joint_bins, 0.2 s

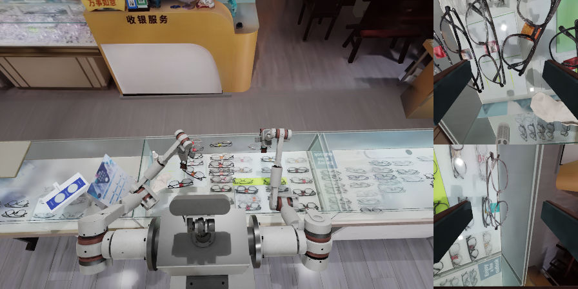R joints 136 -91 -84 -85 -3 105 -96, 635 -316 97, 43 0 -90, 90 0 43, 77. L joints -125 -98 137 -93 -21 119 47, 519 125 76, 6 -1 -100, -98 21 -6, 78. Camera -165 -45 1338, 54 0 -84, -2 -100 -1

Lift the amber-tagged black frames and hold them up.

128 128 128 128 128 128 128 254 128 130 137 129 119 123 150 255
